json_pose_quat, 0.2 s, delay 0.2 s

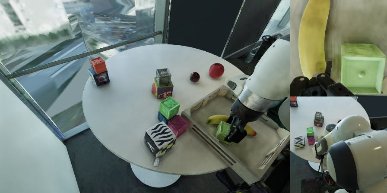R 375 44 48, 0 -1 -100, -51 86 -1, 76. Camera 324 438 505, 58 -38 -72, -55 -83 -1
{"arm": {"position": [0.375, 0.044, 0.048], "rotation": [0.000, 0.266, -0.964, 0.003], "gripper": 0.076}}

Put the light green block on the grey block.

{"arm": {"position": [0.377, 0.046, 0.047], "rotation": [0.000, 0.266, -0.964, 0.001], "gripper": 0.077}}
